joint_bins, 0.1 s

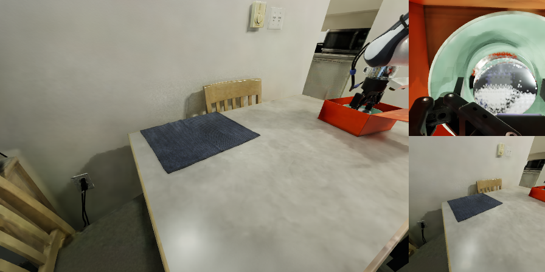R joints -21 35 -11 -111 11 145 -31, 526 -328 54, 0 1 -100, 19 98 1, 88. Camera 263 633 363, 75 -41 -52, -49 -87 -1

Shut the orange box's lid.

129 120 126 128 126 121 129 255
